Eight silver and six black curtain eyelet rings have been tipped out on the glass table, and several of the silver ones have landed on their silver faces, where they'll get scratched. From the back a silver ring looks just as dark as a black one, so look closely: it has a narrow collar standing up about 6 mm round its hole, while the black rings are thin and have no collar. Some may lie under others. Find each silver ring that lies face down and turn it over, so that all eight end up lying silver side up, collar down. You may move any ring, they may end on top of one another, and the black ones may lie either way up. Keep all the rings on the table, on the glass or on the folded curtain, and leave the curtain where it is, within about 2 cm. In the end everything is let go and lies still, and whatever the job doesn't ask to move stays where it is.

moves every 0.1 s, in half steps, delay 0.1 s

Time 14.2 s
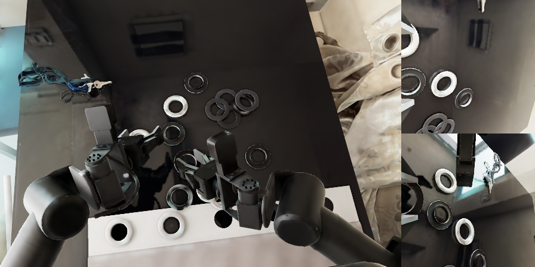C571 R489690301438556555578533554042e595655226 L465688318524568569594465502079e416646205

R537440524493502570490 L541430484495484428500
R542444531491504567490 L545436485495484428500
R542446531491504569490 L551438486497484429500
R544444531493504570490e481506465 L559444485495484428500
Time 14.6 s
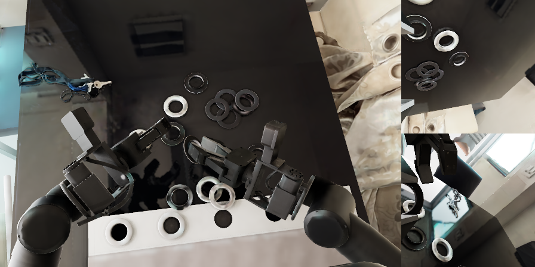C571 R496676306417520553549571551042e603652219 L475674314548550571562423512079e424650196

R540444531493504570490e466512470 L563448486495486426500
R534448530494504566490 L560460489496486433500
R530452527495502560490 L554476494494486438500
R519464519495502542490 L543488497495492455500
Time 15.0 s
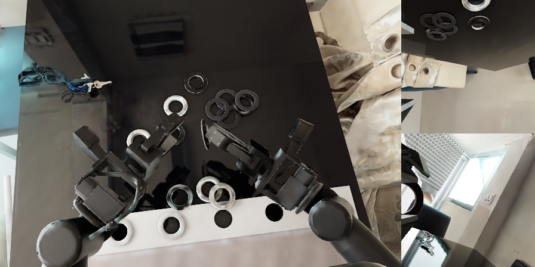C571 R503665310417480553508588546042e598653214 L487664312560524576516403519079e436654189

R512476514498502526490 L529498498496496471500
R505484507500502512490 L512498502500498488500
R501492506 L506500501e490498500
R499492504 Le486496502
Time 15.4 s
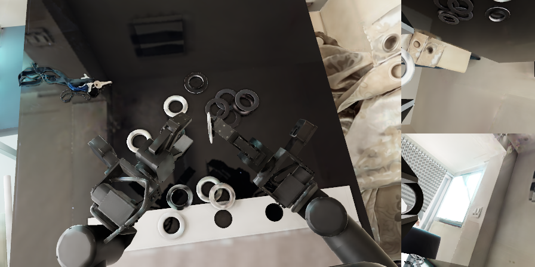C571 R505662312422469554494590544042e595655214 L492664312561515578498402521079e443656187

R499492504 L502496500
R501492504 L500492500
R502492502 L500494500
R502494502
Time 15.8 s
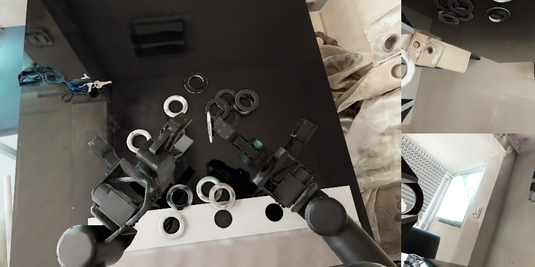C571 R505662312422468554495589544042e595655214 L492663312561515578498402521079e442655187

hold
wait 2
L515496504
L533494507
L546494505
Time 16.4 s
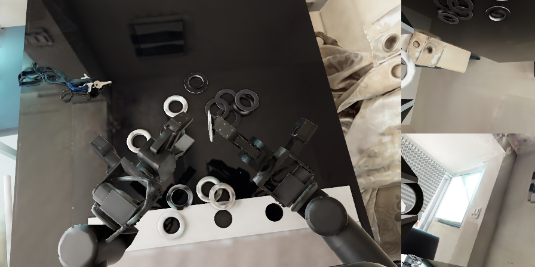C571 R505661312422468554495589545042e595655214 L494663313561515578498402520079e442656187

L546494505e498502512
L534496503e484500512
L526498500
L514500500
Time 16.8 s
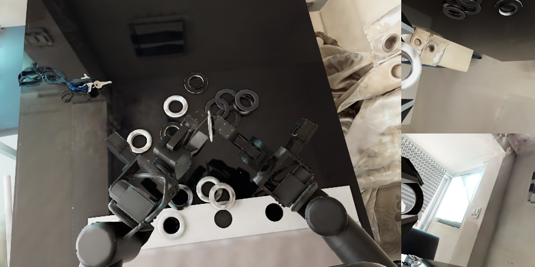C571 R505661312422468554495589545042e595655214 L501662314561515578498402520079e443656189

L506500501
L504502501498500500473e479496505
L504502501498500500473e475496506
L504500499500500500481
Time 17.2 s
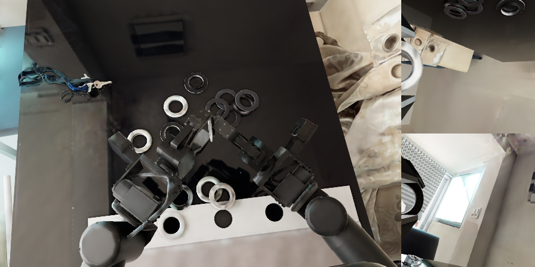C571 R505661313422468554495589545042e595655214 L502662314561515578498402521068e442656190

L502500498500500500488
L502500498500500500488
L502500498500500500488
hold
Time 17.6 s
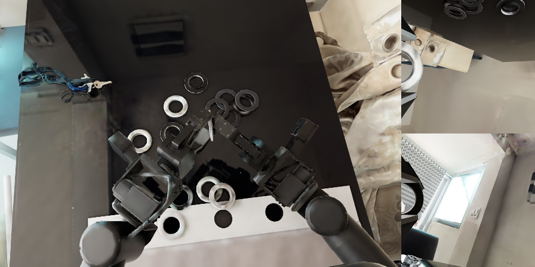C571 R505661313423468554495589545042e595655214 L502662314561515578498402521065e441656190

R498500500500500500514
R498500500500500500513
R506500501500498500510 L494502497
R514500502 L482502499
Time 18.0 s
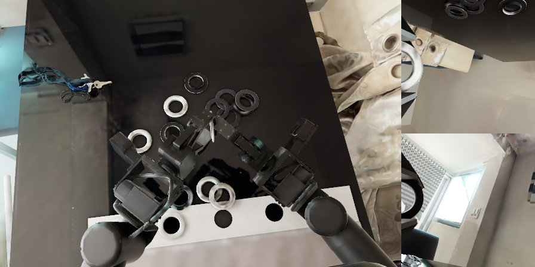C571 R505661312422468554494589545052e595655214 L503662313561515578498402521065e440656190

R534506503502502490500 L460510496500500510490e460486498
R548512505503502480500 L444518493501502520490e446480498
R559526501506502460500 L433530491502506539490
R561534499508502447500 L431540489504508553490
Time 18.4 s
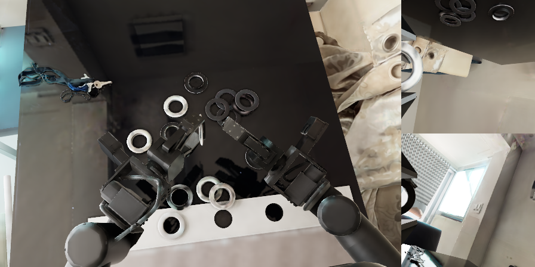C571 R511664313419476554504589546053e601652214 L496665312561521576509402520065e432653190

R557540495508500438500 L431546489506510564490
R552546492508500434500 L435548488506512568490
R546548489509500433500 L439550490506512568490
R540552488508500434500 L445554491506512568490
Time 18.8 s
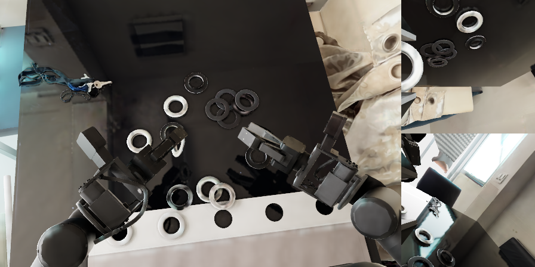C571 R522674312417512555544575550053e616644215 L483675309552545572553416515065e420647191

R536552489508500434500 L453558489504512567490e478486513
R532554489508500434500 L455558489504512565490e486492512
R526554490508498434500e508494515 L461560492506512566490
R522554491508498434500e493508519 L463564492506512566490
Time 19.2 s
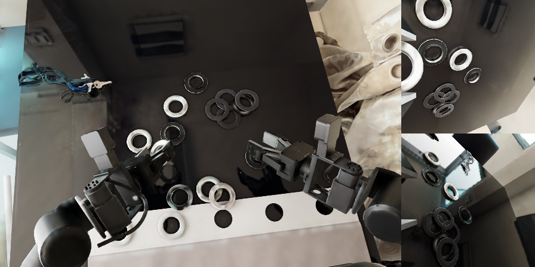C571 R530687310433548557574542552053e623638218 L473688306531564570587452506065e414644194

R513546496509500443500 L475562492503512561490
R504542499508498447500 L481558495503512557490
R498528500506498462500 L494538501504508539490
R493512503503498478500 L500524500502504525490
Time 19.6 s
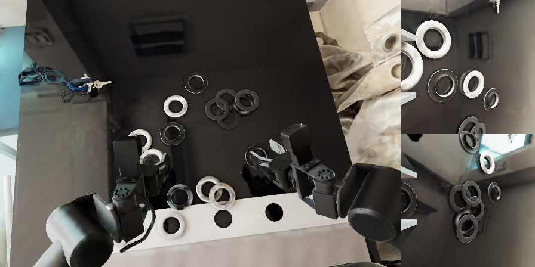C571 R534698308458569560585505553053e620641222 L468700304507571570600493497065e414644199

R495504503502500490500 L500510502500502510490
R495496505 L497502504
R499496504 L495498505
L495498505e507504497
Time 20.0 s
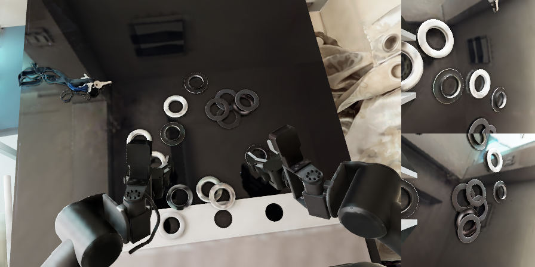C571 R533699308463571560585499553053e618643224 L468702304504571570600500495065e415645200

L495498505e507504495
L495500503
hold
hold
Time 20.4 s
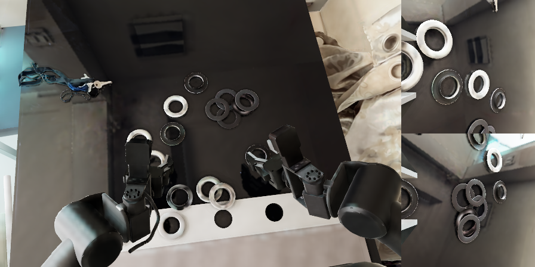C571 R533699308463571560585499553053e618643225 L468702304504571570600500495065e416646200

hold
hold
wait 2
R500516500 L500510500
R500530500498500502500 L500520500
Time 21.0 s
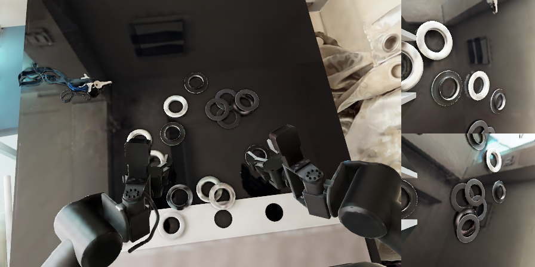C571 R533699309463571560585499553053e617643225 L468702305503571571600500495065e416646200

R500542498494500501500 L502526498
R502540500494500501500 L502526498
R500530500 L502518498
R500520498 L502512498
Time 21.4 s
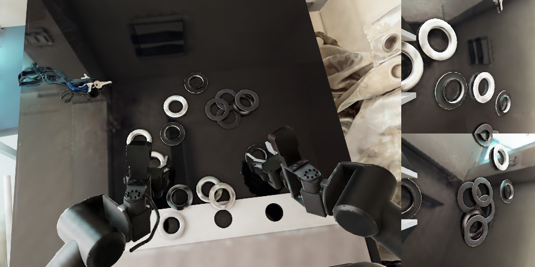C571 R534706309462572558584501554053e616644225 L467707305503571570600500496065e417647200

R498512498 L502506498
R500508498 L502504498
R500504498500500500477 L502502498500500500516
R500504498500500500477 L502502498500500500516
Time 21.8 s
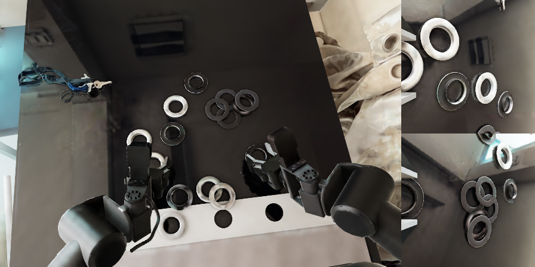C571 R534707309462572558584501553050e616644225 L467708305503571570600500496066e418647200

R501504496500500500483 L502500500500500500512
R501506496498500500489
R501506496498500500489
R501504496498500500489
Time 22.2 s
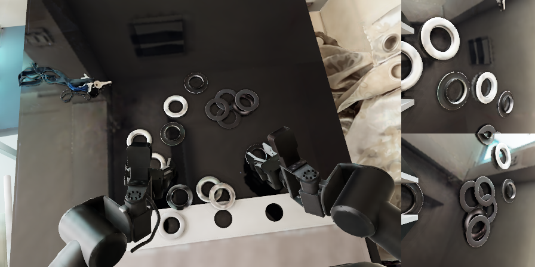C571 R533707309462571559585501553041e616644225 L467708305503571570600500496079e418647200

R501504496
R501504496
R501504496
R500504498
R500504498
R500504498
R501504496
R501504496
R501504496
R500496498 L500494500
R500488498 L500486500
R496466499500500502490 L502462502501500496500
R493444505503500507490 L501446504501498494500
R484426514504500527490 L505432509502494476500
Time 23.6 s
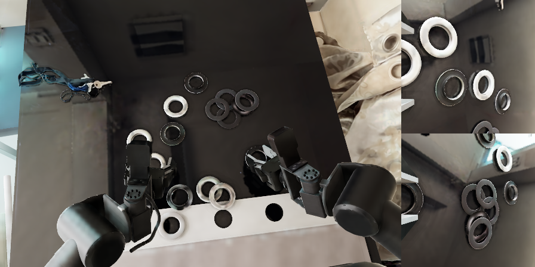C571 R533705308461573557584504553041e616643224 L468704304504572570600498496079e417646200

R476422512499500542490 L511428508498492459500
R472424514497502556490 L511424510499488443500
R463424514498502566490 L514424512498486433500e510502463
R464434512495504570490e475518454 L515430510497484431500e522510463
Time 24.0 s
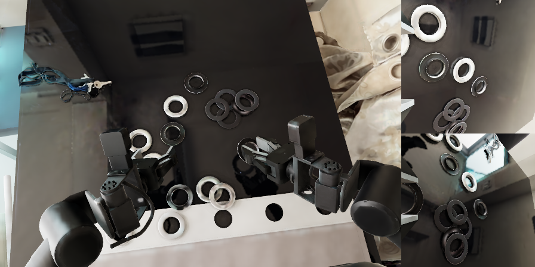C571 R526690309438556554577534554041e618642220 L473689306525568569593464502079e415645197

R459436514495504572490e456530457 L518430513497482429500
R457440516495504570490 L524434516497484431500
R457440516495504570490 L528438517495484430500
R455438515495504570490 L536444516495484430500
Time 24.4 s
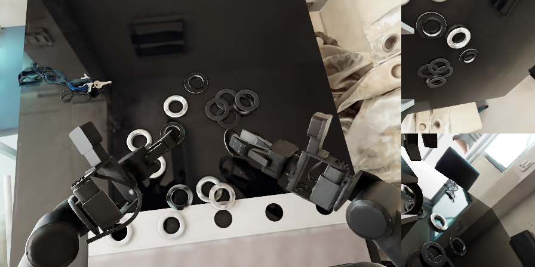C571 R516677310417520553549571550041e611647213 L479674308549550571562422512079e421648191

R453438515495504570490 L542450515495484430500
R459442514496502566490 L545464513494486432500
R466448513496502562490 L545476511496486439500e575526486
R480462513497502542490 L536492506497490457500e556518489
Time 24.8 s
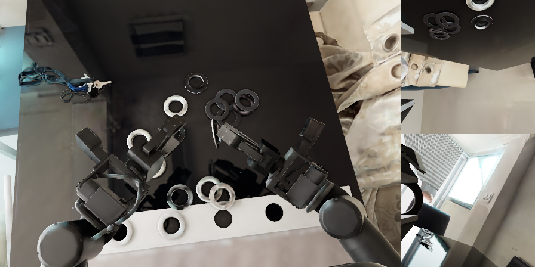C571 R507666311418480553508588546041e598653211 L488664312561524576515403519079e432653188

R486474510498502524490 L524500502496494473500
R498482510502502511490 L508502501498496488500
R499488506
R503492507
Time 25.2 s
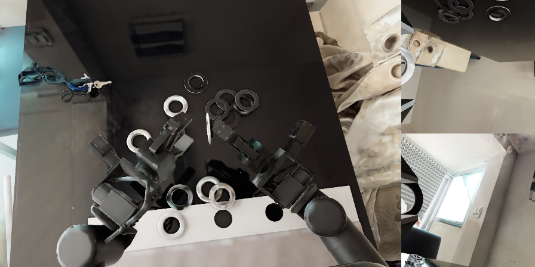C571 R504663312422468554494590544041e591656212 L493663312561515578497402520079e440655187

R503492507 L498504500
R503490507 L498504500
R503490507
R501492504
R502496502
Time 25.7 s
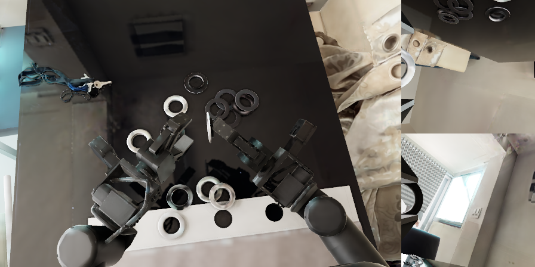C571 R505662312422468554494589545041e591656212 L492663312561515578497402521079e440655187

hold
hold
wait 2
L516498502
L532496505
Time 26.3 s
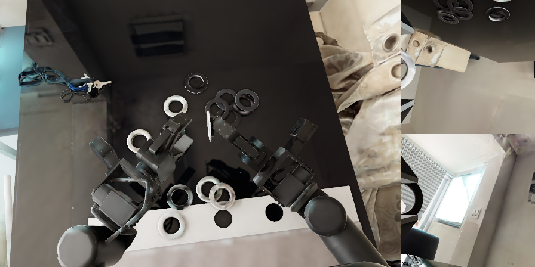C571 R505661312422468554494589545041e591656212 L493664312561515578497402521079e440655187

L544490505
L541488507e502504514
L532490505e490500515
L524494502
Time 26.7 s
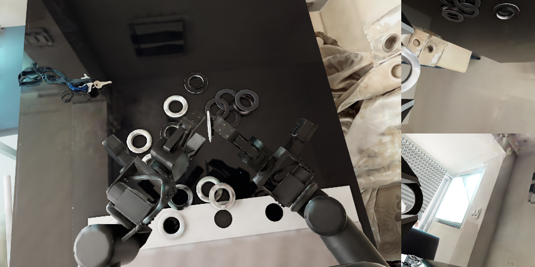C571 R505661312422468554494589545041e591656212 L500663313560515578497402521079e443656188

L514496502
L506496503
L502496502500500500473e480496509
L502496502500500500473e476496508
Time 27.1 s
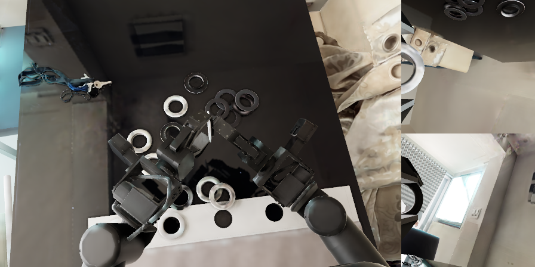C571 R505661312422468554494589545041e591656212 L502663313561515578497402521075e442656189

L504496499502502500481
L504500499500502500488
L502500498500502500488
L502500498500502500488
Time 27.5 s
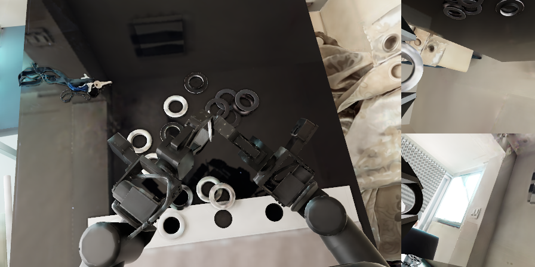C571 R505661313422468554495589545041e591656212 L502663314561515578497402521065e440656190

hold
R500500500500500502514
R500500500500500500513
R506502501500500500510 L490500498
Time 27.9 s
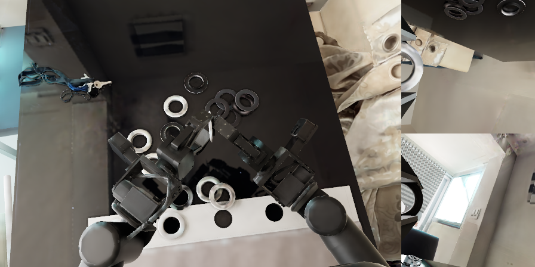C571 R505661313422467554494589545047e591656212 L503663313561515577498402521065e439655190

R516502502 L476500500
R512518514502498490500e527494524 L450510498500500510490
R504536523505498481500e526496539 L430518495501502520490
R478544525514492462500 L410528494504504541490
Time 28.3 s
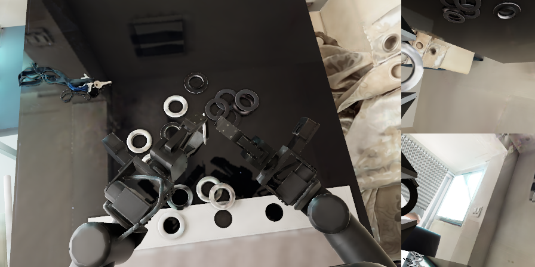C571 R506664314421470553498589546053e594655215 L497664312562517576502402521065e434653190

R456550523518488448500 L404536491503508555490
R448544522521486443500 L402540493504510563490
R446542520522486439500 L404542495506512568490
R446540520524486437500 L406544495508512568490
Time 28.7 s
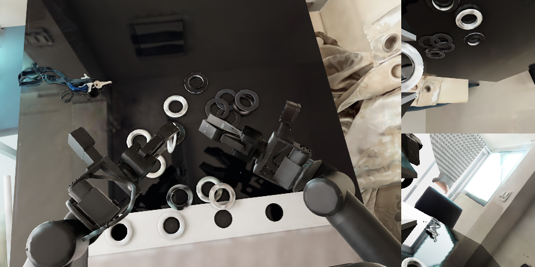C571 R497675318410498544526578557053e596654227 L479673310556540573541410517065e419646190

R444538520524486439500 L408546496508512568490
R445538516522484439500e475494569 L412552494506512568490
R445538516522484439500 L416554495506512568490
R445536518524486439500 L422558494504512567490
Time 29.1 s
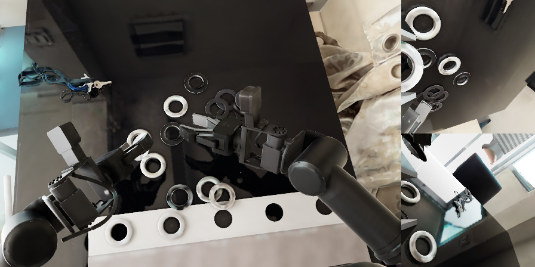C571 R487686321414535537550549571053e593652241 L461684308537560570580441508065e407637193

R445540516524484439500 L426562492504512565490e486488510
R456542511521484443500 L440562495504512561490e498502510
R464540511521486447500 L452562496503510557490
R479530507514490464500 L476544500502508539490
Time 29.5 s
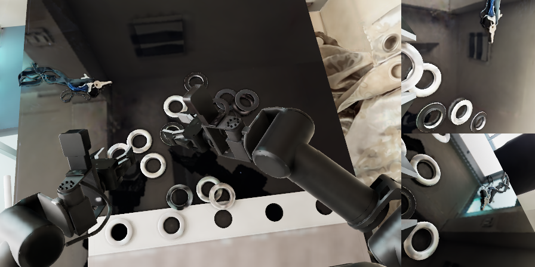C571 R478696323432564537556512582053e583649255 L446697307512570570599485499065e404635195

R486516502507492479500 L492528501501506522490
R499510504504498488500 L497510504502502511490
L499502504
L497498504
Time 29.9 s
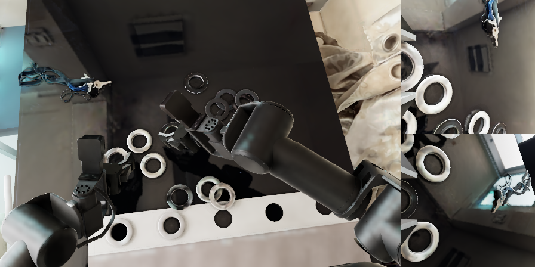C571 R476700323441571538554500584053e578647260 L445702306504571570600500495065e405636197

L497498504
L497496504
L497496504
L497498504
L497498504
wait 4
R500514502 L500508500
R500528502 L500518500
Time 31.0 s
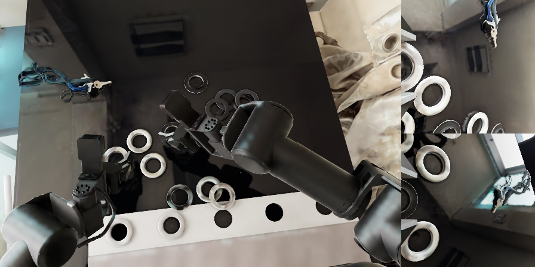C571 R476700324441571538554500584053e577647260 L444702307503571571600500496065e406636197

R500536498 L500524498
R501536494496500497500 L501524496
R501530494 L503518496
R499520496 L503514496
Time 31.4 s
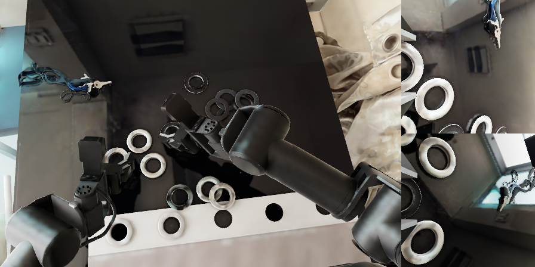C571 R476706325441572538554500584053e576648260 L444706307503570571600500496065e407637197

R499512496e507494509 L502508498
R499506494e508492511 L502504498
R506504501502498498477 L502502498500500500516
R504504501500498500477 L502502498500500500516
